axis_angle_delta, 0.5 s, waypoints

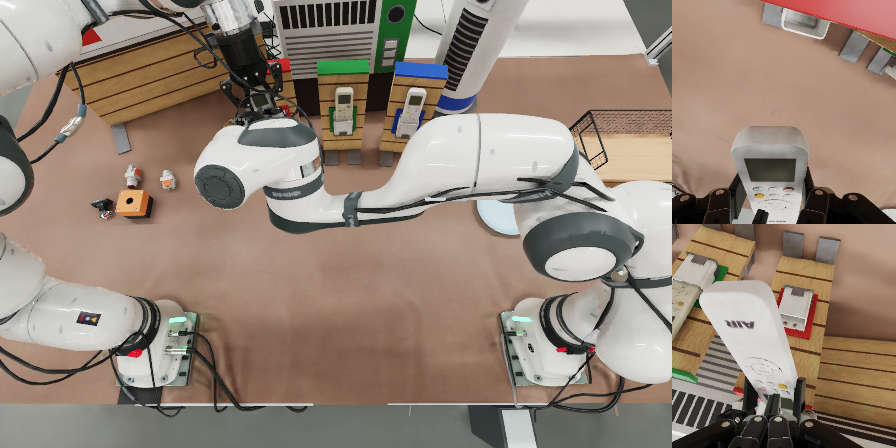R 431 196 363, 83 6 -55, -22 95 -22, 0. L 455 193 336, -38 -21 -90, 43 -90 3, 48. Camera -53 22 929, 36 1 -93, 0 -100 -1

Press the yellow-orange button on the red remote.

right position: 0.5 0.3 -0.9; rotation: 0.83 0.52 -0.23 0.3
left position: 0.0 0.1 0.0; rotation: 0.45 -0.57 -0.68 0.1; gripper: 0.8
